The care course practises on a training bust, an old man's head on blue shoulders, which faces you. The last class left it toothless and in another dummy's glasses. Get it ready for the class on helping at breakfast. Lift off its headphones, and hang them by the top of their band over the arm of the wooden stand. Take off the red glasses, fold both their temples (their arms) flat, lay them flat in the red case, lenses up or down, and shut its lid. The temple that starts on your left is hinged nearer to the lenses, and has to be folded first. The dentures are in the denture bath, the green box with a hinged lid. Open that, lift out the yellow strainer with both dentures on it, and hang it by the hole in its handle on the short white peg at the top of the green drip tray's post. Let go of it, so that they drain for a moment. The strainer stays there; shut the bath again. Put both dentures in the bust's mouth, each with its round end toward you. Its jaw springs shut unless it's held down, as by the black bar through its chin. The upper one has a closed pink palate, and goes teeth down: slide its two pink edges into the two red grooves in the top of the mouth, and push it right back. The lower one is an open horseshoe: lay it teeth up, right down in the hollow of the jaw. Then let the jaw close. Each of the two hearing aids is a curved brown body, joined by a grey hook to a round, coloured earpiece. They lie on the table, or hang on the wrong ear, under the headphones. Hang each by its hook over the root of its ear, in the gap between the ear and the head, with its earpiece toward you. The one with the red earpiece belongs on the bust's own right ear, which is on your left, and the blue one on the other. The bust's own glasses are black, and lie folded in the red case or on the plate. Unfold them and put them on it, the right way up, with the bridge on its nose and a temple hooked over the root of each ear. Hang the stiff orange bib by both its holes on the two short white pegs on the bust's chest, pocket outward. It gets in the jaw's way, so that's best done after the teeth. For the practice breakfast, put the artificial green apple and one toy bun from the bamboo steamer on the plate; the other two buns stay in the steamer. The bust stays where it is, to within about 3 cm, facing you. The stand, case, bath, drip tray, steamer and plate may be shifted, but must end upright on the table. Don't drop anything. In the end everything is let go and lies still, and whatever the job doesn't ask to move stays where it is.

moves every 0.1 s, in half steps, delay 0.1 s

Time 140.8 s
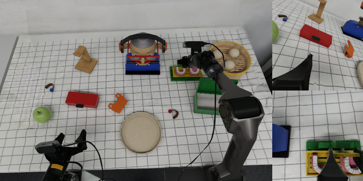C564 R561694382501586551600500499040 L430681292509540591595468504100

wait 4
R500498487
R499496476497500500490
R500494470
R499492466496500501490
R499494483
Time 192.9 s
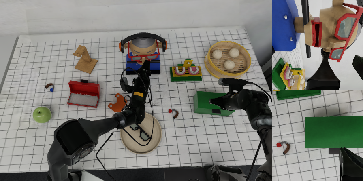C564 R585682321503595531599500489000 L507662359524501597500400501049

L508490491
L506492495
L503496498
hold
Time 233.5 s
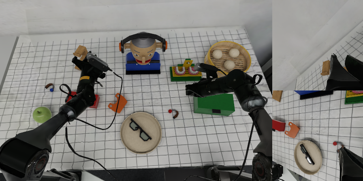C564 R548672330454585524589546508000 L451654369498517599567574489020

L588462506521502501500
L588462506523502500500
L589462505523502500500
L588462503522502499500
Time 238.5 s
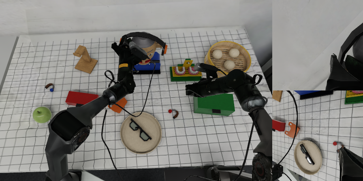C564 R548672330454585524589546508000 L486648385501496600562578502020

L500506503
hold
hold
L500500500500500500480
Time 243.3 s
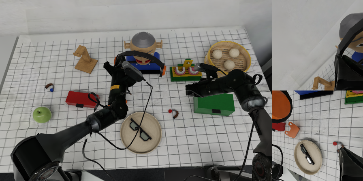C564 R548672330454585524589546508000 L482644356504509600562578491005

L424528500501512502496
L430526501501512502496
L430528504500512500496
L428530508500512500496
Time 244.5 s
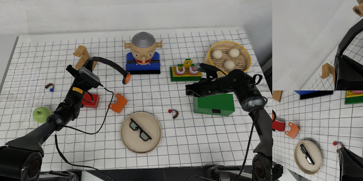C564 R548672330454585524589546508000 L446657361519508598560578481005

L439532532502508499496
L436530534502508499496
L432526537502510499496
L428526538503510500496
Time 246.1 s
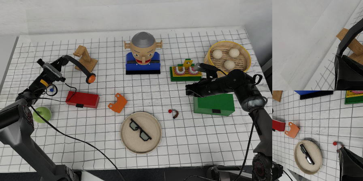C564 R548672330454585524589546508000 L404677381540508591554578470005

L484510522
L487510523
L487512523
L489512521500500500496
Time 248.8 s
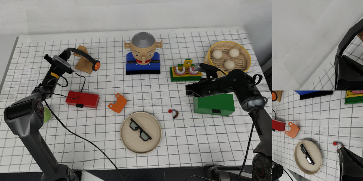C564 R548672330454585524589546508000 L405682395519505598561577484002

L502504516
L504510512
L505518506
L500500500500500500500
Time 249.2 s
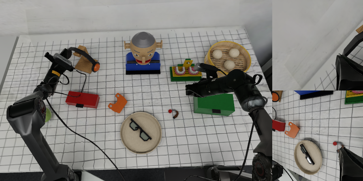C564 R548672330454585524589546508000 L405681398517504598562577486000

L500500500
hold
hold
hold
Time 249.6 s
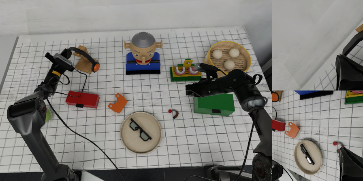C564 R548672330454585524589546508000 L405682398517504599562577486000

hold
hold
hold
hold
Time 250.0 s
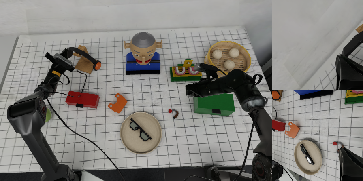C564 R548672330454585524589546508000 L405682398517504599562577486000

hold
hold
hold
hold
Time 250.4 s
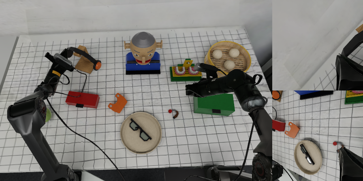C564 R548672330454585524589546508000 L405682398517504599562577486000

hold
hold
hold
hold
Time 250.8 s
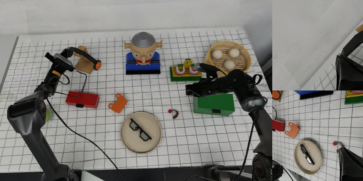C564 R548672330454585524589546508000 L405682398517504599562577487000

hold
hold
hold
hold
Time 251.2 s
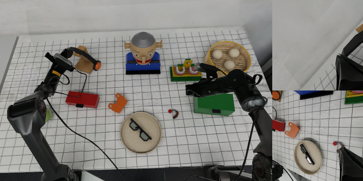C564 R548672330454585524589546508000 L405682398517504599562577487000

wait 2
R496510528510504500526 L497500487
R491520557520506497526 L496500475
R489526574528508496517 L494500466
R488538583529510495500 L488498451
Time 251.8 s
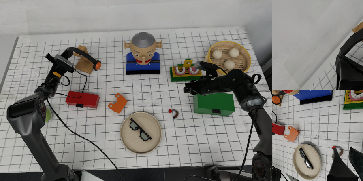C564 R548672333455584529589545509024 L406682397518504598562577486000

R492542584531510494500 L481496436
R494540575527510492500 L481496439
R502540574527512489500 L485494461
R506542576530516487500 L491494482
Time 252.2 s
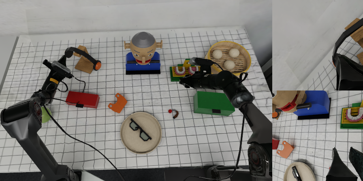C564 R547676346459580545591540512026 L405682388518504598562577486000

R507536558524512489500 L494496492
R514538557525514483500 L494498495
R518542559527516479500 L494498495
R527546562529520472500 L495498496
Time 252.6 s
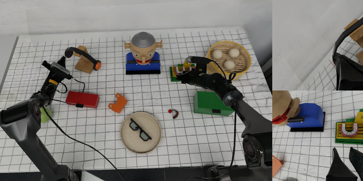C564 R547681356467574559594532512026 L405681386518503598562577486000

R534546557530522470500 L496498498
R525532536520516480500
R528528529517514477500
R528526524516514475500
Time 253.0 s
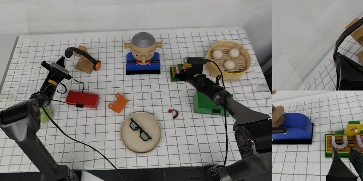C564 R551687366484567572598518506026 L404681386517503598562577486000

R527526519515512476500
R521528517509510483500
R511528514504506489500
R507528512502504493500
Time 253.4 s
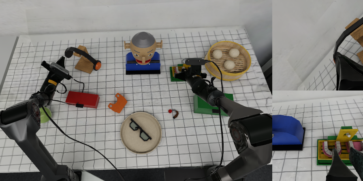C564 R555689369495562578600506501026 L404681386517503598562577486000

R505524514504502495500
R502518516504502495500
R502516516504502495500
R503514518504502495500
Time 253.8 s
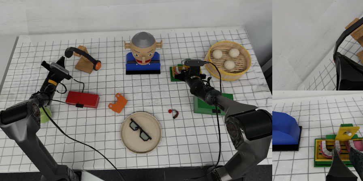C564 R556694371498562579600504499026 L404681386517503598562577486000

R502510516505502496500
R501506512
R499502508
R499500506
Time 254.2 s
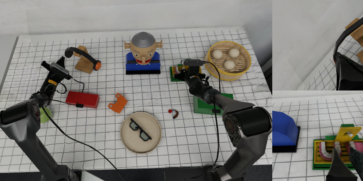C564 R557695372499561579600503499026 L404681386517503598562577486000

R499500506
R499500506
R498500504
R498502501
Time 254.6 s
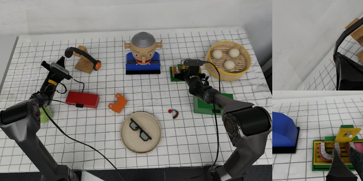C564 R557695373500561580600502499026 L404681386517503598562577486000

hold
hold
hold
hold
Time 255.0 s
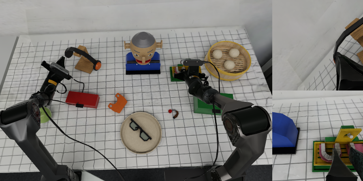C564 R557695373500560580600502499026 L404681386517503598562577486000

R502510509
R502516516
R502514516
R502510516500498500500
R505508516
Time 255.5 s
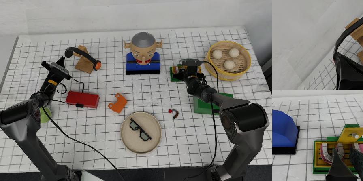C564 R556698375499561579600502500026 L404681386517503598562577486000

R505508514
R507508512
R507510512
R509506511
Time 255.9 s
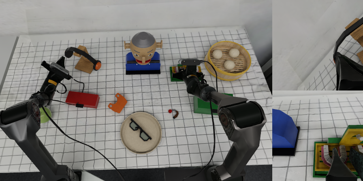C564 R555699377498561579600501501026 L404681386517503598562577486000

R507506512
R507506512
R507504510
R508500507
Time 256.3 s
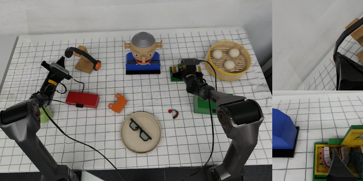C564 R555701378498561579600502501026 L404681386517503598562577486000

R508500504
R508500504
R508498504
R507498502
R506498501
R503500500
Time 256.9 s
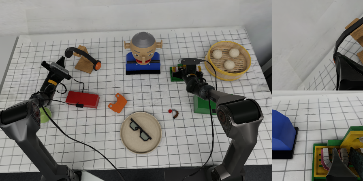C564 R556701379499561580600502500026 L404681386517503598562577486000

hold
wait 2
R500500500500500500494
R500500500500500500494
R501500502500500500488
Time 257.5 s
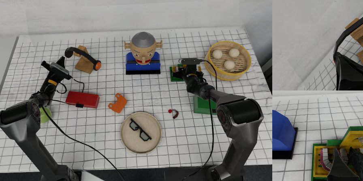C564 R556701379499561580600502500022 L404681386517503598562577486000

R500500500500500500489
R500500500500500500491
R500500500500500500494
R500500500500500500495
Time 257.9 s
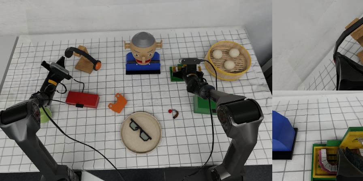C564 R556701379499560580600502500009 L404681386517503598562577486000

R500500500500500500495
R499500498500500500495
R500500500500500500504
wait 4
R499488498 L483498511492486496500
R498476497 L467496523485472491500
R495464494 L455496527479464483500
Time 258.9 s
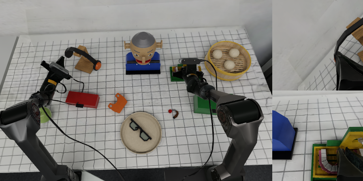C564 R556701379499561580600501500008 L402681386514505599563577487000

R491454492 L456496528477460480500
R490448480 L463498521476462475500
R488448469 L471500515476464473500
R476454453503496500500 L483504508477468470500
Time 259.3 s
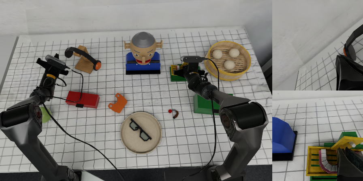C564 R557695378501560580600501498008 L395680389494517598572569493000

R465466438503496500500 L491504505477470467500
R443480445510498500500 L503506500480476467500
R429486456517500499500 L509506498481480469500
R424490467523500500500 L513506497484484472500
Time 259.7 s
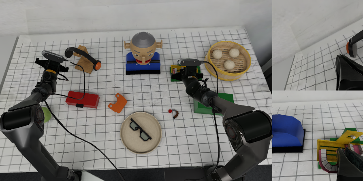C564 R551690370500558582600501500008 L393681389482530594583555498000

R422490471524502502500 L520504497484486472500
R421496472523502500500 L528504496485488471500
R420502471522500499500 L532504496485490471500
R421506470520502500500 L538504494485492471500
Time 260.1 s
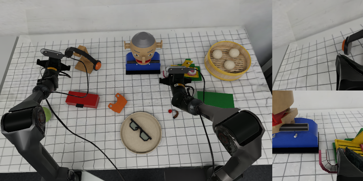C564 R537688366499546589600501500008 L395682388479541589591542501000

R421506470521502501500 L542502493485494471500
R424504470521504501500 L544502492485494471500
R421498472522504503500 L551500491486496468500
R419494476525504503500 L555500490486498468500
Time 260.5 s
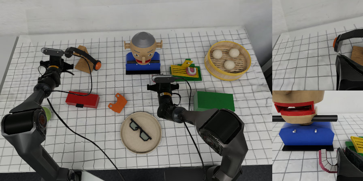C564 R523690361500535594600500500008 L400683386482551584596527504000

R421494475524502502500 L560498489485500471500
R439486499520502503500 L573496487483502465500
R455478524514502502500 L586494484481502459500
R478480527508502501500 L598490480482506456500
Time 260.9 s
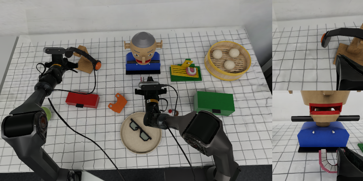C564 R510689359499524597600501501008 L408683384490560580599511504000

R492488516 L601486478482508456500
R502496506 L581488484486508468500
R504500502 L579484482487510470500
R504500502 L585480480487512467500
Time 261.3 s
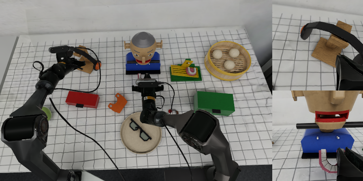C564 R508687361499522598600502500008 L420681381503567574600491503000

L581478481490510470500
L585474480490514470500
L590470476488516469500
L586470477490516470500
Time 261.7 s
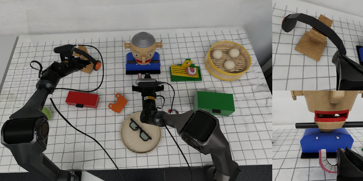C564 R508687362500522598600501500008 L432678378518570569597474501000

L591466473488516469500
L592464472488518469500
L585466473490516470500
L588464473488516469500
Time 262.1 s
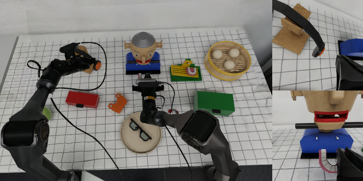C564 R508687362500521598600501500008 L444674374533569564591458497000

L593462474486516465500
L579468478488514471500
L580470479484514469500
L584472481482512466500
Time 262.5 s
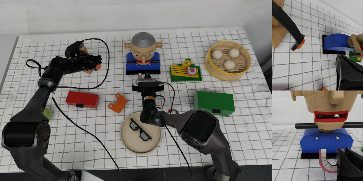C564 R508687362500521598600501500008 L455669371547567558583444496000

L590478486475512461500
L590488489471510459500
L585498495467508460500
L581504501467504460500
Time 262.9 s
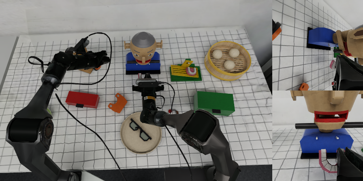C564 R508687362500521598600501500008 L466665370561562549570429503000

L578504503465504461500
L572504502469504463500
L560502499476506473500
L550504499485506481500
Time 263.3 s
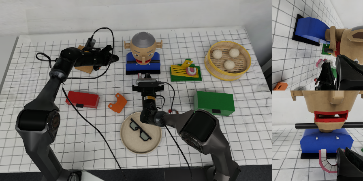C564 R508687362500521598600501500008 L475666373571557541555418518000

L544506499491506489500
L540508500494508492500
L537508499495508494500
L533506500497506492500
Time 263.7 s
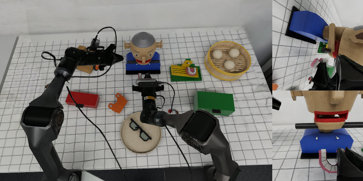C564 R508687362500521598600501500008 L479667374574555539551417522000

L534506499498506494500
L534504499498506494500
L533504500498506494500
L524502499499506496500
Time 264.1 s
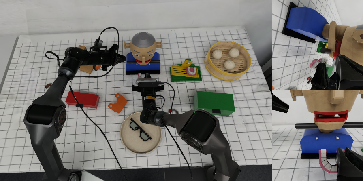C564 R508687362500521598600501500008 L482669374575554537549416523000

L519500498499506496500
L516500498
L516498495
L516498495
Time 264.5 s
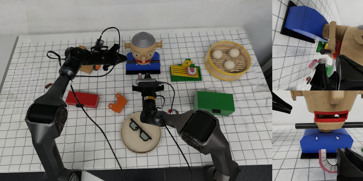C564 R508687362500521598600501500008 L483669375576554536549416524000

L516498495
L515500496
L509500495
L506500495
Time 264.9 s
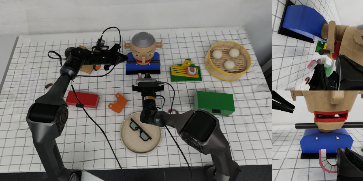C564 R508687362500521598600501500008 L484669375577553536548415524000

L502500496
hold
hold
hold
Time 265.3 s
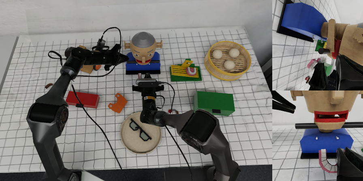C564 R508687362500521598600501500008 L485669374577553535548415523000

hold
L516512508
L533522513
L541534517
L538538516
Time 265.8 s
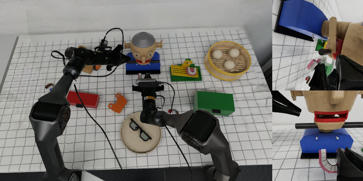C564 R508687362500521598600501500008 L487671374578553534548415522000

L521540517
L507542515
L498544514
L496556511
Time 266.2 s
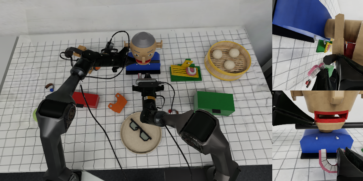C564 R508687362500521598600501500008 L493676376579552533547415522000

L493552508
L492554509496498505500
L494556512495496504500
L494556515495496504500
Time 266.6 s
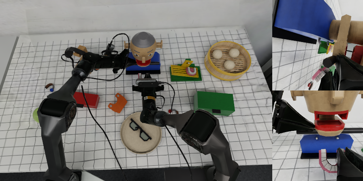C564 R508687362500521598600501500008 L493680376579551533547414520000

L493544513498496504500
R499498506 L494538515498496504500
R500494510 L494534515498496504500
R498494514 L494534515498496504500
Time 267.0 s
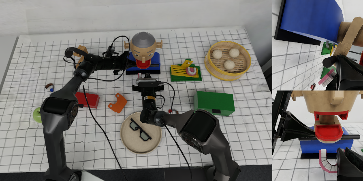C564 R508687362500521598600501499008 L493685377579552532547414521000

R498494517499502498500 L494534515
R495496516 L494534515
R496502511 L496532511
R495506504 L495528506
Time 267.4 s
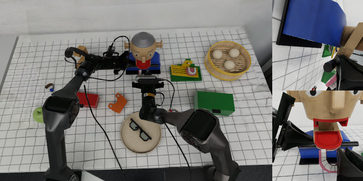C564 R508685365502520598600501498008 L493687380579552533547414521000

R496508501 L495524504
R494508499 L494522502
R494506499 L494522502
R494506499 L494522502
